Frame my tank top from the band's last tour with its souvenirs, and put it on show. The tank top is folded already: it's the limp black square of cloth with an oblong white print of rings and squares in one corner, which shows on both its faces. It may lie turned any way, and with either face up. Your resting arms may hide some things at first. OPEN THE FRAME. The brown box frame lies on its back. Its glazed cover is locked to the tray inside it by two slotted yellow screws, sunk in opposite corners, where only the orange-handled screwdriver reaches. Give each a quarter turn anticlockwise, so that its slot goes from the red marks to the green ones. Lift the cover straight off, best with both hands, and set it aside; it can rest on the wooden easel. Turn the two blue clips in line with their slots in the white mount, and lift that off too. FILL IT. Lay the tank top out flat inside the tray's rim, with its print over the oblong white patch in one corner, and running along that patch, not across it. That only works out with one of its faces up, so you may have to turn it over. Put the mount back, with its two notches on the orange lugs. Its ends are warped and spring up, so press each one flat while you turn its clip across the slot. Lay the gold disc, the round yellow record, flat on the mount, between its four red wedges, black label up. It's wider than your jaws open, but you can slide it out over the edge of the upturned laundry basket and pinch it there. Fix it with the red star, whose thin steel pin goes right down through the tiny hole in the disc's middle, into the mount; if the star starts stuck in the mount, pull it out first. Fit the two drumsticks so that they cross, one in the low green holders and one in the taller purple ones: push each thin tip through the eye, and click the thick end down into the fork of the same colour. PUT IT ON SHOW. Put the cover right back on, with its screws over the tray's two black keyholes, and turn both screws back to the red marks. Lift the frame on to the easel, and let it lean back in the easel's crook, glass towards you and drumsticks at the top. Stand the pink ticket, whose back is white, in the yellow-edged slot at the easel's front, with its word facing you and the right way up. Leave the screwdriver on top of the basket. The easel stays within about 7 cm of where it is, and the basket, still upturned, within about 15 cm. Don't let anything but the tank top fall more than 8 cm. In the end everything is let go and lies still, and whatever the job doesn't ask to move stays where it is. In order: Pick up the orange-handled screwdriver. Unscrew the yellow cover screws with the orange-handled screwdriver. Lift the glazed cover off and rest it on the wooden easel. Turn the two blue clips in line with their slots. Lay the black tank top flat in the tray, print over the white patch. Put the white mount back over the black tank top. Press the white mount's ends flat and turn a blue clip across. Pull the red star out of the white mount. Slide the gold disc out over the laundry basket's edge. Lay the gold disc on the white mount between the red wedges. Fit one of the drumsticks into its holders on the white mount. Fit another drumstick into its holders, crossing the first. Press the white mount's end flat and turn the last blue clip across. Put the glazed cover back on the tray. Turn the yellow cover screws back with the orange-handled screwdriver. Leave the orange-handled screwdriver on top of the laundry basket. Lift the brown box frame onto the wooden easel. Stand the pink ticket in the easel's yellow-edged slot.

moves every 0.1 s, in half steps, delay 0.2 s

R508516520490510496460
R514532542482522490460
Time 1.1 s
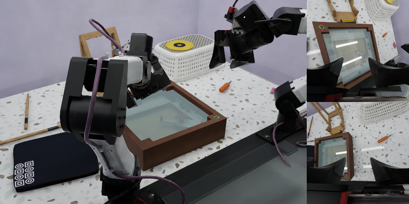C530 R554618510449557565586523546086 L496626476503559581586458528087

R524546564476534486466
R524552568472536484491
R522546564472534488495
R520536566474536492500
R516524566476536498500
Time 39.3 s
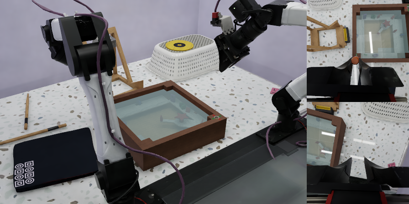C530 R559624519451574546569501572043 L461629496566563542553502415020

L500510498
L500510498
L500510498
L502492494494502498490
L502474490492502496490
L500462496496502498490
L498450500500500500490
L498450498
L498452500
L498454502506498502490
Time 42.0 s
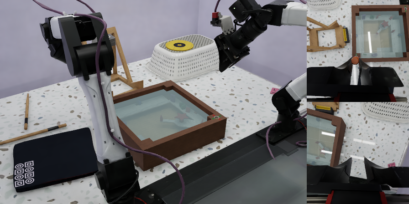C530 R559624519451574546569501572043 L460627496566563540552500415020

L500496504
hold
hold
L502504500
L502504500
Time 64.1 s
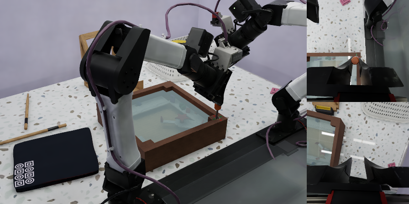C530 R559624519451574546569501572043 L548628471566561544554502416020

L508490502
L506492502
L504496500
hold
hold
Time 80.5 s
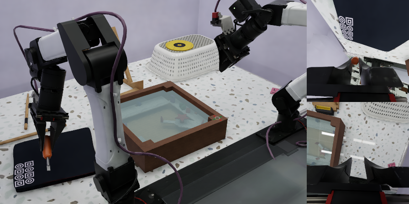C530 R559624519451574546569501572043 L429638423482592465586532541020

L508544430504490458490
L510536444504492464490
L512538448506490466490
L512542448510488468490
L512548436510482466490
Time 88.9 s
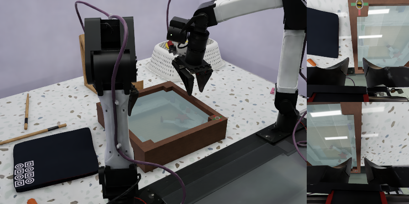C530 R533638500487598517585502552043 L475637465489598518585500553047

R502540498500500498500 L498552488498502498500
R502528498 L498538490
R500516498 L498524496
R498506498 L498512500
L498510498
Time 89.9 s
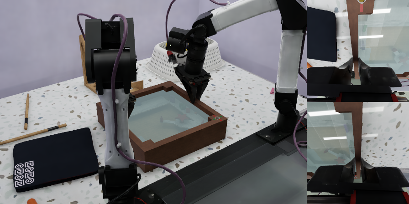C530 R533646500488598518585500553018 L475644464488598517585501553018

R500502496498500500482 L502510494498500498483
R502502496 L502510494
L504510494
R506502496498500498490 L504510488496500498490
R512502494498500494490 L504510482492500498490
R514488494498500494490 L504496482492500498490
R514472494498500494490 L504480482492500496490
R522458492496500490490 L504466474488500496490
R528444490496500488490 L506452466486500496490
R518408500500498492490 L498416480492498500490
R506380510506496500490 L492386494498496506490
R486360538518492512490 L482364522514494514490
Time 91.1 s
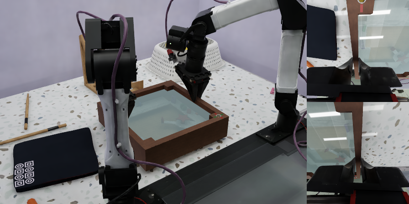C530 R534642499491598516585499553018 L475641463490598515585500553018

R474356562528490522490 L476358544526490522490
R468368586538488528490 L474372562536488528490
R468374600542486532490 L478382574544488530490
R468380606546486534490 L480390584548488530490
R462378610550486536490 L478390594552488532490
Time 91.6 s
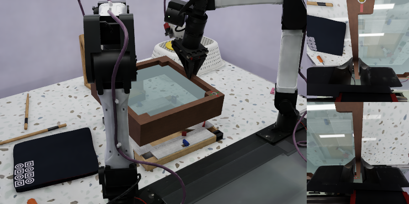C530 R529622508481594527583501556018 L471620470480595525583503556018

R454374614554488542490 L472388602556490534490
R450370616558490544490 L470388610560492536490
R462390588546492536490 L478410586550494528490
R458388584548494538490 L474408586552496528490
R454382584552496542490 L470404588556498530490
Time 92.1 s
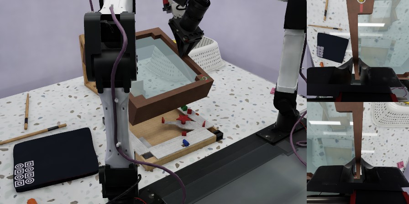C530 R522611525465583544580501560018 L468608483464583543579504561018

R446374590558498548490 L462394598562500534490
R442370590562498552490 L460388602566502538490
R438382588560496552490 L454400598564502538490
R432394586556494550490 L448408594562502536490
R424406588550494544490 L438420594554502532490
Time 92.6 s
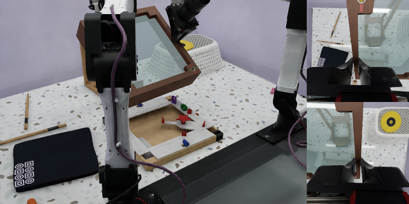C530 R517604536455567559580500561018 L462602494454568557579502561018

R420414590544494538490 L432426594548502530490
R432420574536494532490 L446430576538502524490
R434436576528494526490 L450450578530502518490
R438440578524494520490 L450458582526502514490
R450432568524494518490 L458452570526502510490
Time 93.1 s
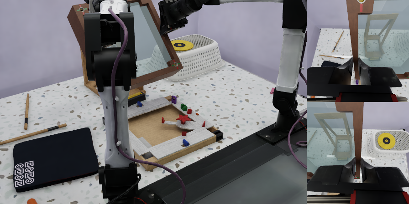C530 R506603550446549569579502561018 L452601507446550567579503561018

R444428568524494518490 L456446574524502512490
R448420564524494520490 L458436570524502514490
R448412568524496520490 L454426570526502514490
R458412554524496520490 L466428556524502514490
R464416546522496520490 L470432548522502512490
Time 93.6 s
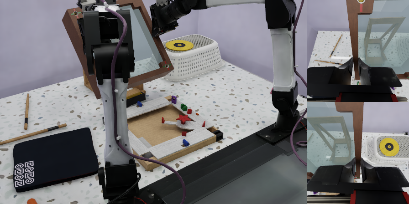C530 R499607560447549569579500561018 L444606517446549568579502561018

R468414544522496520490 L472430544522502512490
R468410546522496520490 L470428544522500512490
R466412544522496520490 L472430542522500512490
R470414540522496520490 L476430538522500512490
R474412538522496520490 L478430538522500512490
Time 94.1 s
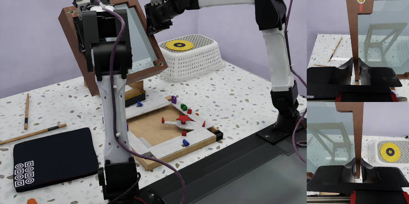C530 R494608565446548569579500561018 L440607522446549568579502561018

R474410538522498520490 L478428538522500512490
R474406540524498520490 L476428538524500512490
R474406536524498520490 L478426534524500512490
R480408532522498518490 L482428528522500512490
R484406528522498520490 L486426526522500512490
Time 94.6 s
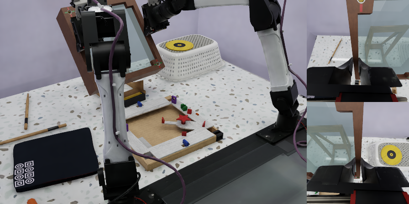C530 R492609567446548569579501561018 L438608525446549568579502561018

R486404526522498520490 L488424524522500512490
R488406524522498518490 L488424522522500512490
R488406524522498518490 L488424522522500512490
R488412522520498518490 L488430520520500512490
R490432516516496516490 L492448514516500508490
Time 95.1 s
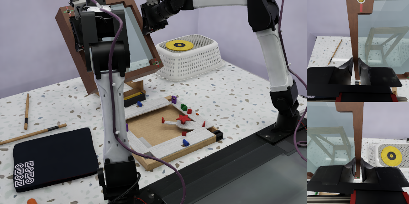C530 R491606569446545571579500561018 L437605526445546570579502561018

R494456508510498510490 L496472506510500504490
R498474500504498506490 L500488500
R500482496 L504496498
R502486496 L504498496
R502486496 L504498496
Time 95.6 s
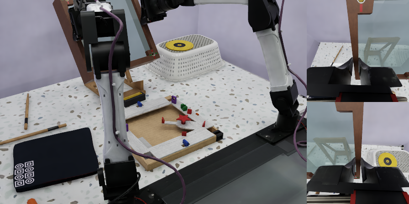C530 R490600572443538573579500561018 L436599529443538572579501562018

R502488494 L504498496
R502488496 L504500496
R502488496 L504500496
R502488494 L502500496
R502488496 L502500496
R500490496 L502500496
R500492496 L504502496
R500496496 L502506496
L502508498
L500510498
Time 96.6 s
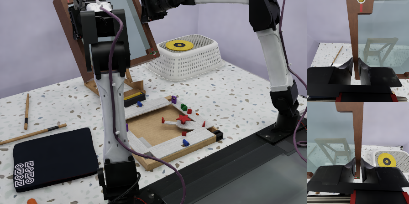C530 R490598572443537573579500561018 L436598529443538573579500561018

L500510498
L500510498
L500508500
L498506500
L498504500
L498504500
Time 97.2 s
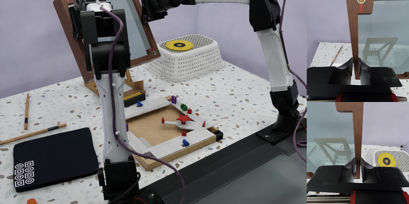C530 R490598571443538573579499562018 L436598529444538573579500561018

L500504500
L492526510496498498490
L486546520494498498490
L480570528492498496490
L474594536488498494490
R496498498 L470604538486496494490
R492494496 L462608530482494494490
R484488494502498508490 L462600522478494496490
R480482496504498512490 L464592514478494496490
R472504506502498510490 L464588510476492498490
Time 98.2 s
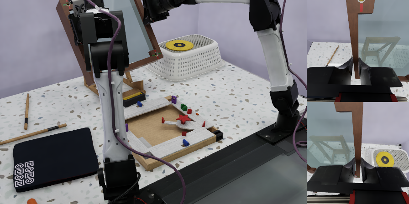C530 R492600572445541573579497561019 L435605534447540575580496559019

R466528516498496508490 L464592508476492498490
R458552524496496506490 L468586502476492498490
R454578532492496504490 L472584496476492498490
R454588536490498500490 L478578492476492498490
R460586540492500498490 L486564494480494498490
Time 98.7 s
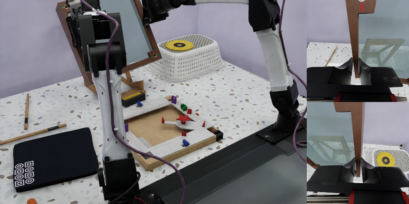C530 R490603573443541572578499562020 L432610538447542574580496560019

R470572542494502496490 L494548498484498500530
R480566544496506494490 L498536502488500500530
R486564546496508494490 L502530504490500498527
R490566548496510492490 L502522502492500498500
R498560544496512492490 L522502478
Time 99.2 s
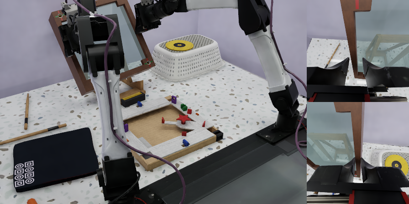C530 R483610574439544566575503567020 L428617536444547568577500563048

R504554540498512492490 L542484458496502496500
R514552538498514490490 L544480454
R516550538498514490490 L556470440498504492486
R516550536498514490490 L566456436502504488486
R516552536498514490490 L570458438504506486490
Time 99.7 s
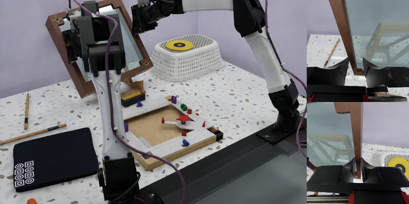C530 R481612575438544565574504568020 L432620531445553565578504562044

R516550532498514490529 L582474438500510482500
R516542526498512492529 L578494434496512478500
R514526516500508492527 L578518426490512474500
R518542504496504484500 L558518440492508478500
R520560494492502478500 L564516440490508478500
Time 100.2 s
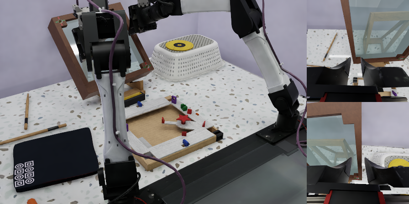C530 R480610580439539569577507564047 L444617521453558566581499558034

R520560492492502478500 L568514440490508476500
R518558490492500480500 L578518428488508474500
R516550490492500482500 L564512440492506478500
R526536474492498484500 L564512438490506478500
R540528458490500484500 L566516436488506478500
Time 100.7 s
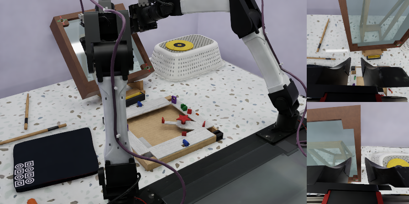C530 R481612581441540570578506562048 L454621513462567564583495555034

R550516444490500484500 L574524424484506476500
R554486432492502488486 L582528416482506476500
R546452422494502496486 L584526414482506474500
R538446412494502500490 L582526416480504476500
R526474402490504496500 L580526416478502476500
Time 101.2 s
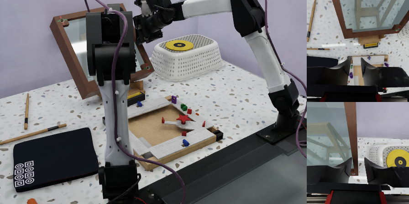C530 R488621575448551568580501560035 L467625502474577559585490552034

R518508398484504492500 L580530414478502478500
R510536396480504488500 L578532412476500478500
R510550394476504484500 L576532410474498478500
R514548396476506484500 L576528412474498480500
R514540400478506486500 L574530412474498480500
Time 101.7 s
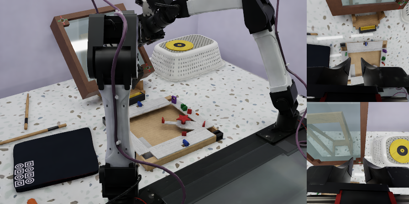C530 R489620561450556566581502559034 L479630492483585551586487550034

R516542400478508486500 L574532408472496482500
R518548398476508484500 L574532406472494484500
R518548400476508482500 L572530408472494486500
R518552400476506480500 L572530406470494488500
R518558402476506480500 L568530406470492488500
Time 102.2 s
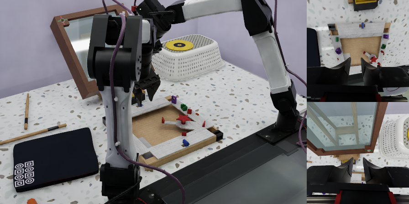C530 R487627543455567559582505557034 L495635479492592537585487550034

R516560402476508480500 L566530406470492490500
R514562404478508478500 L564534404468490492500
R514560404478508478500 L562534406466490494500
R512550412480506480500 L558534412466490496500
R512534432484506484500 L540534424470490498500
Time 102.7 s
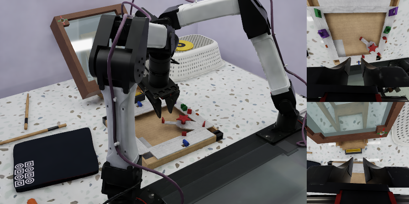C530 R487637526463578551584505555034 L510638468497596526585489551034

R510526442488504488500 L530536430472492500500
R508520450490502488500 L524532438474494502500
R508520450490500490500 L520530440476496504500
R506518452492500490500 L516530442476498504500
R508518458492500490500 L512526448478498504500
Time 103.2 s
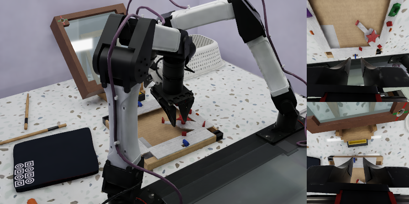C530 R487642517467582546585504552034 L519641461498598517585492553034

R508516462492498490500 L506520452480498504500
R508514464494498490500 L504520454482498504500
R510514464494498490500 L504520454482498504500
R508512462494498490500 L504518456482498504500
R508512466494498490500 L502520456482498506500
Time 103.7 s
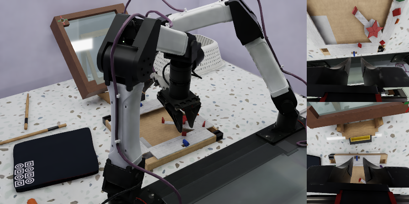C530 R486644513469584545585504552034 L522643458498599513585495552034

R510510472494498490500 L498518460482496506500
R514508478494498490500 L494514464484496504500
R514506480496498492500 L490510468486496504500
R514504480496498492500 L490508470488496504500
R514504480496498492500 L490508470488496504500
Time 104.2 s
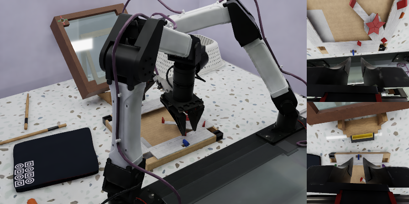C530 R485645511470584544585503552034 L524645456498599511586496552034

R512504482496498494500 L490508470488496504500
R508502486496498496500 L490508472488498504500
R504502492 L490508476490498504500
L494506482494500502500
L496504492
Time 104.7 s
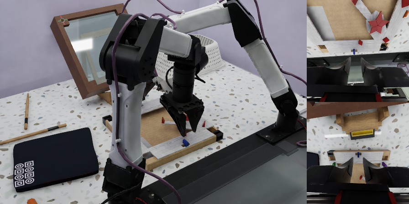C530 R487646509472586543585502553034 L523645454497600508585498553034

hold
hold
L502498504
L502498504
L502498504
L500498504
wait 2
R492514502502500504492 L504516506504500498492
R486530502502500506492 L510532512506500496492
R492550500502498502494 L506548506504500498494
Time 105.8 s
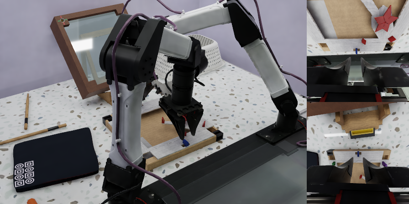C530 R487646509472587542585502553033 L523646452496600505585501553033

R506572496500498496500 L506554502502500500500
R512566496500498492500 L506542502
R510548496500498494500 L506528506
R504526496 L508514510
R504516498 L506508510
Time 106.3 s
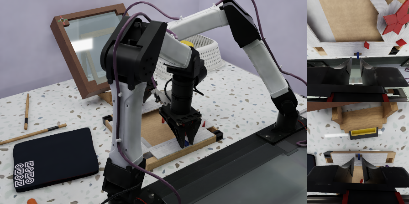C530 R486652509472586542585502553026 L522653451496600505585501553027

R508516496500498498474 L504508508500498500473
R510518496500498498474 L504508506500498500473
R508514496500498498484 L502508504500498500484
R506512496500500498494 L502508504500498502494
R506512496500500498494 L502506504500498502494
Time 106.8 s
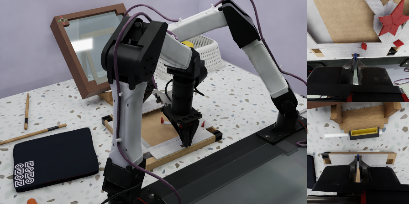C530 R486653509471586542585502553007 L523653452497600506585500553007

R506512496500500496494 L500506504500498502494
R500510496500492498494 L500506502500506502494
R492508494500486500494 L500506502500512502494
R492508492500470498494 L500506502500530502494
R494508492500454498494 L500506502500544502494
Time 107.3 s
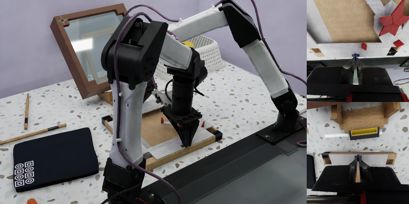C530 R486653509470586542584502554007 L523653452497600506585500553007

R496508492500444500494 L500506504500556502494
R498508492498438500494 L500506504500562502494
R498508492496436498494 L500506504500566502494
R500510492496434496494 L500506504500568502494
R502510492496432496494 L500506504500568502494
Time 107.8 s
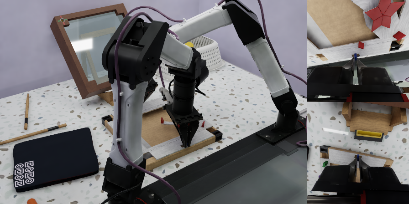C530 R486653509461584537569500573007 L522653451498600507595500532007

R504510490498430496494 L500506504500568502494
R506510490498430496494 L502506504500568500494
R506510490498430496494 L502506504500568500494
R508512492498432494494 L502506504500568500494
R510512492498432494494 L502506504500568500494
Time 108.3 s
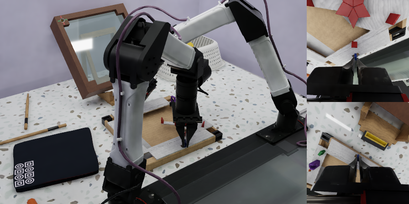C530 R486653509451585521539500592007 L522653451500600507600500497007

R512512492498432494494 L502506504500568500494
R514512492498430494494 L504506506500570500494
R516512492500430494494 L504506506500570500494
R518512492500430492494 L504506506500568500494
R518512492500430492494 L504504506500568500494
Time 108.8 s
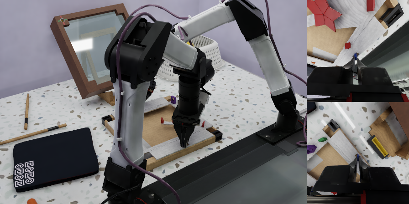C530 R486653509446584501500499600007 L521653451503600507590500457007

R520512492500432490494 L504504506500568500494
R522512492500432488494 L504504506500568500494
R524512494500432488494 L504504506500568500494
R518510498500438490494 L506504504500562500494
R510508504498446492494 L506504502500556500494
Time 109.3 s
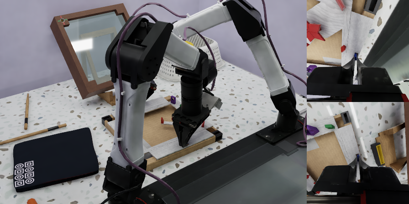C530 R486653508449585483464497593007 L521653452505600505569501428007

R510508504498462494494 L508504502500540500494
R510508502498474494494 L508504502500528498494
R508508502498484496494 L508504502500516498494
R508508502498488496494 L508504502498512498494
R508508504498492496514 L508504502498510498514
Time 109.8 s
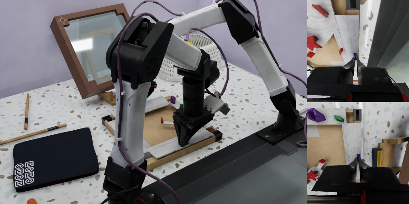C530 R486653508455585474446497584007 L520653452505600505553501415007

R508508504498494496509 L508504502500508498509
R508508502496496496507 L508504502500506498507
R504500504 L506498502
R504498504 L506494502
R502500504 L504496504
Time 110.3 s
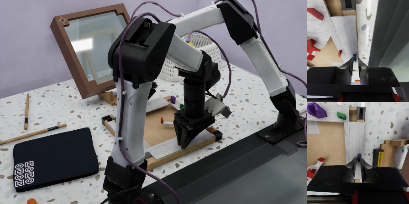C530 R487654508457586472442498581015 L521655452504600503549501413015

R502500504 L504496504
R510500502498502494500 L500494496498498498500
R516502500498502492500 L494494490496498502500
R516482500498502492500 L494474490
R516464498500502494500 L494454490
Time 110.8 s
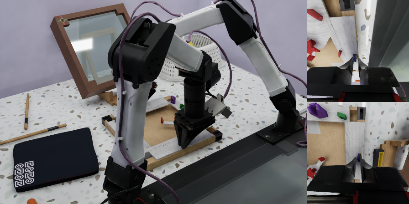C530 R487654508458586470442500581015 L521655452505600503549501413015

R506442500500502498500 L500436498500496498500
R494426502502502504500 L506424506504494496500
R494438502502502506500 L474438496504480496540
R494454500502502506500 L440452482504466496540
R500472498 L432470474500466500529
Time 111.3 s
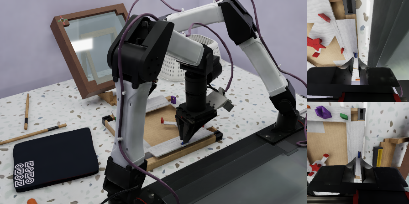C530 R487648509459586470442501582015 L523648453507600504549500413026

R496472498 L412484466498460502500
R492472500504500508500 L412494462496458504500
R490472500504500508500 L424500464496464504500
R490472500504500508500 L420494468498460502500
R490472500504500508500 L418492470500458502500
